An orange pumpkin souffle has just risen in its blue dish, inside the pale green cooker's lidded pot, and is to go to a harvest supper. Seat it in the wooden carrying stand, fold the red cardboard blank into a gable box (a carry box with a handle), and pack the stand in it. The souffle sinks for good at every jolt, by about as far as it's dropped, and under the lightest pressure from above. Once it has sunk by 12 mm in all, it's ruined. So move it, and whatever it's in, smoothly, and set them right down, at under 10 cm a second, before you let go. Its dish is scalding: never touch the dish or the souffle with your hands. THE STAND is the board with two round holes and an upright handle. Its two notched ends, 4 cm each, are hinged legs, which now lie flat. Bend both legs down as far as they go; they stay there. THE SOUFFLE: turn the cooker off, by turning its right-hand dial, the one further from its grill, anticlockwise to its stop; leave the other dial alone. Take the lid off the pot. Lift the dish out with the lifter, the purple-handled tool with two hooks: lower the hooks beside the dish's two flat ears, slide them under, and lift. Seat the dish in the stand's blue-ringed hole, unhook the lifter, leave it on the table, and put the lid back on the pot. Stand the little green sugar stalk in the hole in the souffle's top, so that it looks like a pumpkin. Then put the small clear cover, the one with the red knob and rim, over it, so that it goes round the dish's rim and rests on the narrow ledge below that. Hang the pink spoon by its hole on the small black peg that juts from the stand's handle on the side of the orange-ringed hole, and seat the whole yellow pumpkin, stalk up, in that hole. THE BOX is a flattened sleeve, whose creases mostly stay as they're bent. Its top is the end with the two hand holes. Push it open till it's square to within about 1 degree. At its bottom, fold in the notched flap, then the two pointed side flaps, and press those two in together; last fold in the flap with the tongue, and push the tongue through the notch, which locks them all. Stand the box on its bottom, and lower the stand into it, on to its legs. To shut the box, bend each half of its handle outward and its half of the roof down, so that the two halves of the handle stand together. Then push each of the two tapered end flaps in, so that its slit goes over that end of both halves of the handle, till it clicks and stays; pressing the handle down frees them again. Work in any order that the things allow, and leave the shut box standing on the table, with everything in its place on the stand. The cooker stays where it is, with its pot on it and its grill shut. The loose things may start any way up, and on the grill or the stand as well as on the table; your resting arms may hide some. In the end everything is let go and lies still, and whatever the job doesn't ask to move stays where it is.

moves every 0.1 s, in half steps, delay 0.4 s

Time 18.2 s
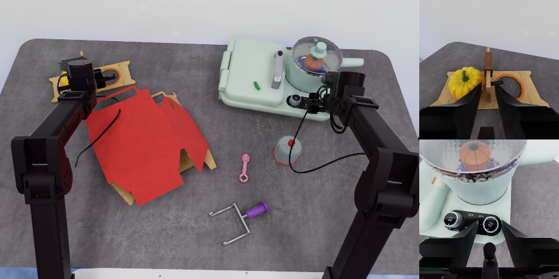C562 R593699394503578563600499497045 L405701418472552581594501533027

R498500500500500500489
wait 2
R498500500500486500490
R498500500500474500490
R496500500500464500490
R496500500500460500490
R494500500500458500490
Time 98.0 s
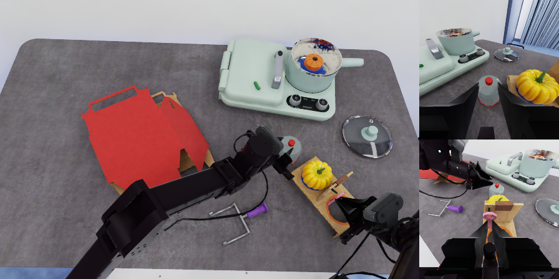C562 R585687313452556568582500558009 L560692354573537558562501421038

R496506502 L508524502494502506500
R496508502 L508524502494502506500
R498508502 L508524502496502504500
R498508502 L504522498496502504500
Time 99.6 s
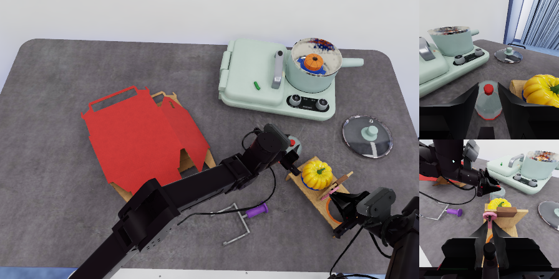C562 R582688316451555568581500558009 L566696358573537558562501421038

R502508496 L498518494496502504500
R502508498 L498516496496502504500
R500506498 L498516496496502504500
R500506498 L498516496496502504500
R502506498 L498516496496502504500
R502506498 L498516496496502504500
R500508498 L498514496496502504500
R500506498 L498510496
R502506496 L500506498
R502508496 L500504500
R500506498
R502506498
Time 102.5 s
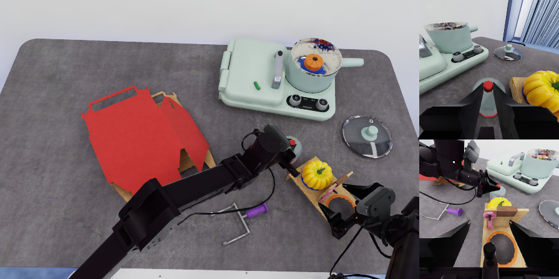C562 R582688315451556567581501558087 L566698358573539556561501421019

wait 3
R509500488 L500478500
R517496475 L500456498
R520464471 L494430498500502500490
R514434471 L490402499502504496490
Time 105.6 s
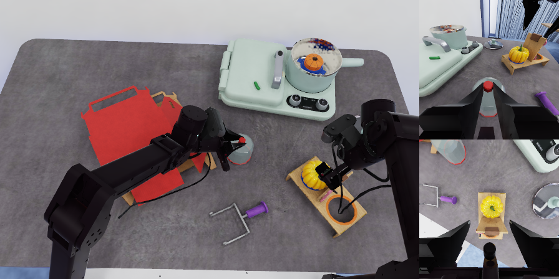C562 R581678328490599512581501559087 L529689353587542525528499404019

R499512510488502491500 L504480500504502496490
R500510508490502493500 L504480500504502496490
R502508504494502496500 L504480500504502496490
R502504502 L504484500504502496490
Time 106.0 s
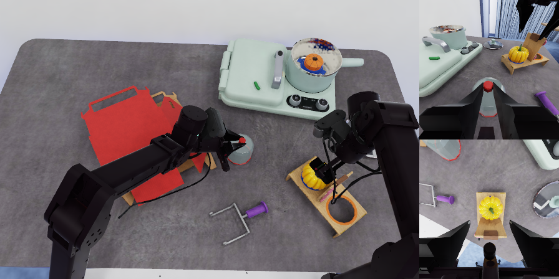C562 R581680331496600505581501559087 L529689353587542525528499404019

L502488500
L502494500
L500496500
L500494500
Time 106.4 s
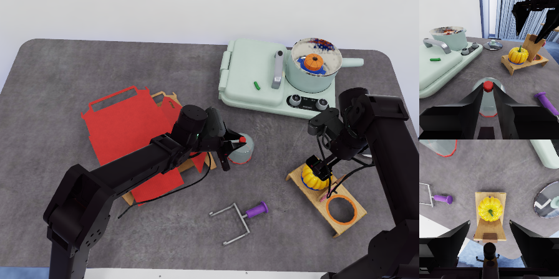C562 R580681332499600500581501559087 L529688353588541525528500404019

L502496500
hold
hold
hold
hold
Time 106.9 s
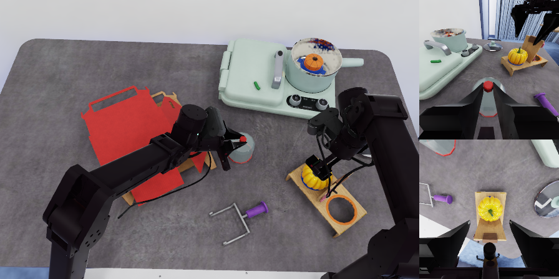C562 R580681332499600500581501559087 L529687353588540525528500404019

R500522502
R500542504500502500500
R500556506
R500554508502504500500
R500538506
R500530504
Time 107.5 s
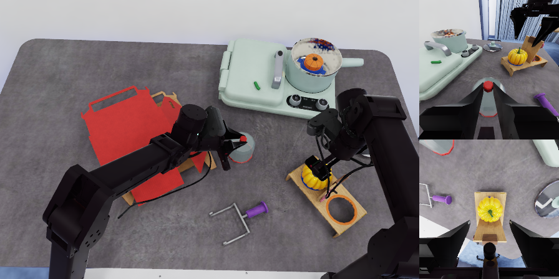C562 R580684332499600499581501558087 L529687353588540525527501404019

R500528504
R500520502
R500518502
R500518500
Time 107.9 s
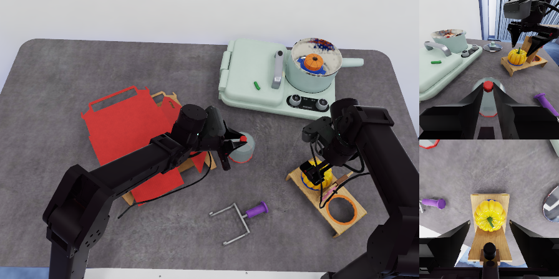C562 R580692333499600499582501557087 L529687353588540525527501404019

R500520500
R500514502
R500514502
R500516500
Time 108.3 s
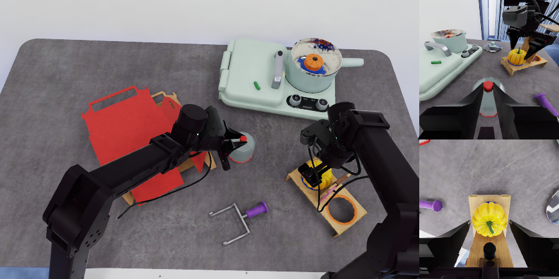C562 R580696333500600499582501557087 L530687353588540525527501404019

R498518498
R498514500
R500508500
R500504500
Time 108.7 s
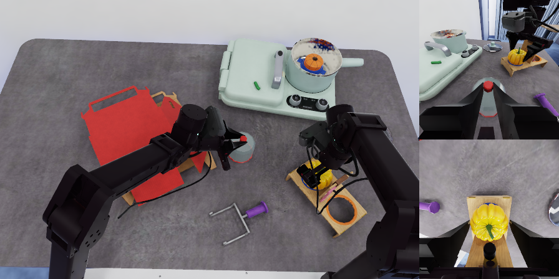C562 R580698333500600500582501557087 L530687353588540525527501404019

hold
hold
hold
hold
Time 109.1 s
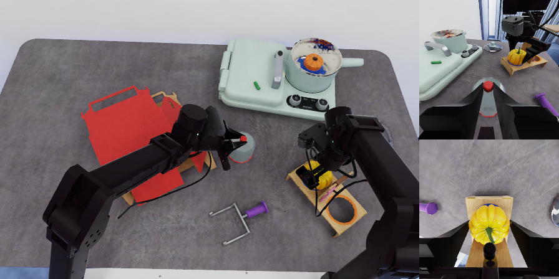C562 R580700333500600500582501557087 L530687353588540525527501404019

hold
hold
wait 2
R500500500500500500468
R500500500500500500468
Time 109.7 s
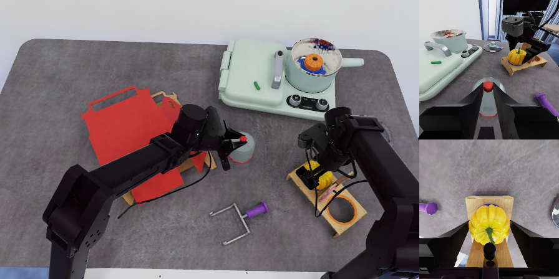C562 R580700333500600500582501557087 L530687353588540525527501404019

R500500500500500500477
R500500500500500500477
R500500500500500500477
hold
hold
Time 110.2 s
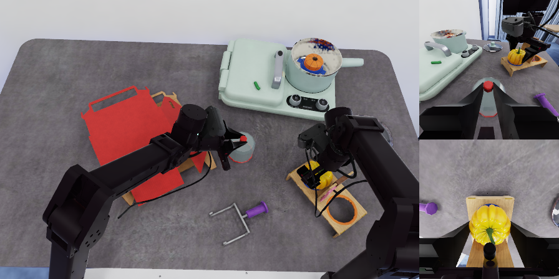C562 R580700333499600500582501557078 L530687353588540525527501404019

R500478500
R500458500
R498428500506500504490
R496410500510500507490
R496400500512500509490
R496404498510498509490
R511416477510498509490
R524428455507498510490
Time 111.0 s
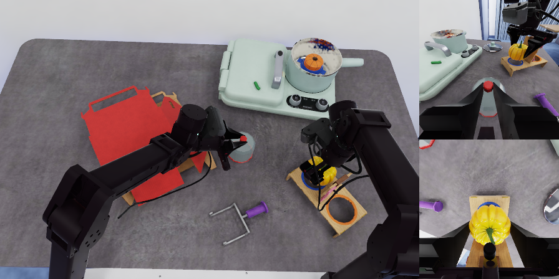C562 R580692334499600502583500556078 L530687353588540525527501404019

R537454442506498506490
R539480440506496504490
R531494450504496504490
R531496452504496504490
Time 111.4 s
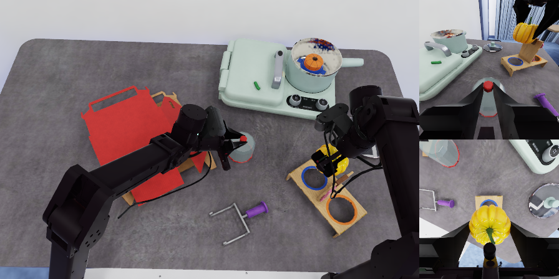C562 R581675332494599509583500556078 L530687353588540525527501404019

R535496448504496504490
R530496454504496504490
R524516457504496502490
R524538457
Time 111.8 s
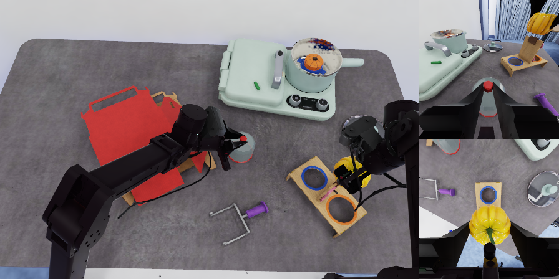C562 R589671321492599511583500555078 L530687353588540525527501404019

R520530471
R506538494502496500490
R498550506
R496550506
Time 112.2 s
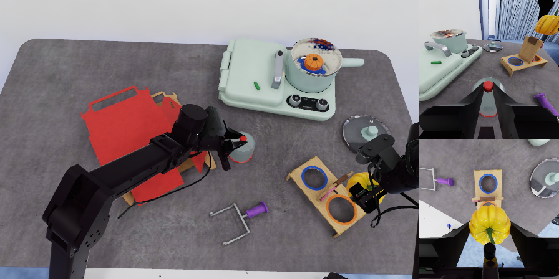C562 R596674311491599512583501555078 L530687353588540525527501404019

R496540508502498498490
R496532508
R498528508
R498522506
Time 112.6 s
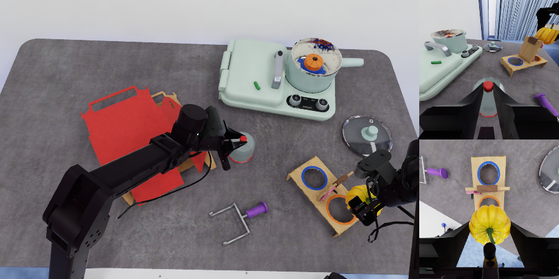C562 R598683308491599510583502556078 L530687353588540525527501404019

R500512504
R500510504500500498490
R498512504
R498514502
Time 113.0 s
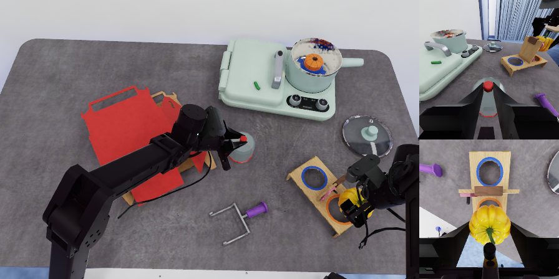C562 R596690309491599510582501557078 L530687353588540525527501404019

R498512502
R498512504
R498508504
hold
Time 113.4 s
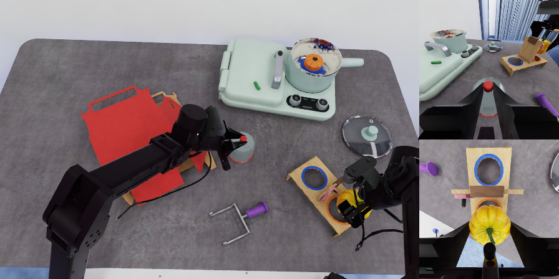C562 R596693310492599510582501557078 L530687353588540525527501404019

hold
hold
hold
R498508500498500498490
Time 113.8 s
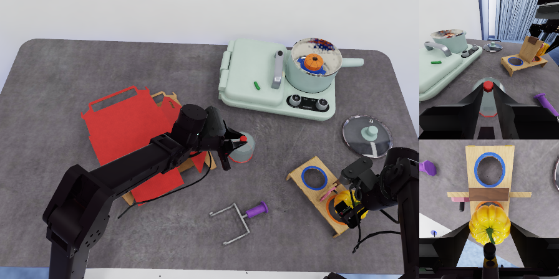C562 R596695310492599510582501557078 L530687353588540525527501404019

R498516502496500496490
R500514502
R500510502498502498490
R500512502
R500512500
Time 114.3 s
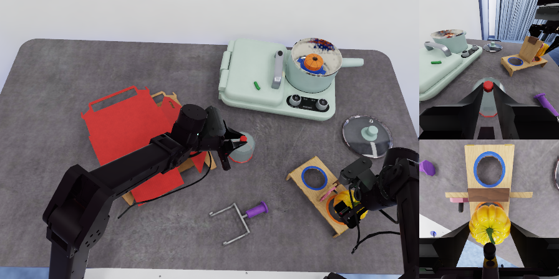C562 R596696310493599509582501557078 L530687353588540525527501404019

R500510502
R500508502498500500490
R500508502
R500508500
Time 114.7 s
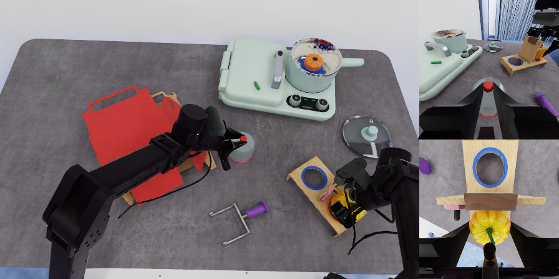C562 R595699310494600508582501557078 L530687353588540525527501404019

R500508500
R500506500
hold
hold
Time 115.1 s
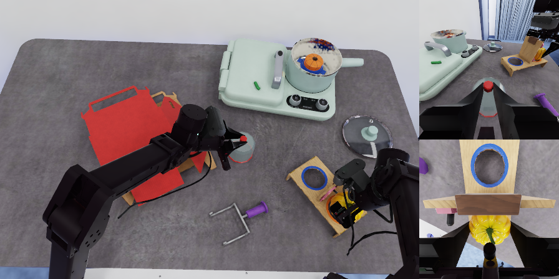C562 R595700310494600507583501556078 L530687353588540525527501404019

hold
R500500500500500500514
R500500500500500500510
R500500500500500500508
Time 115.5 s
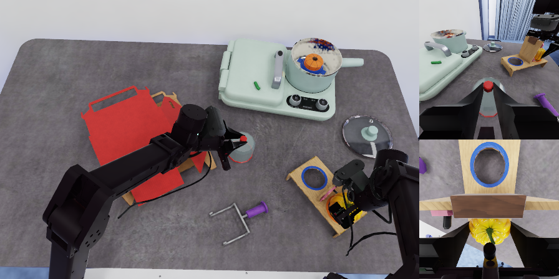C562 R595701310494600507583501556078 L530687353588540525527501404019

hold
hold
hold
hold
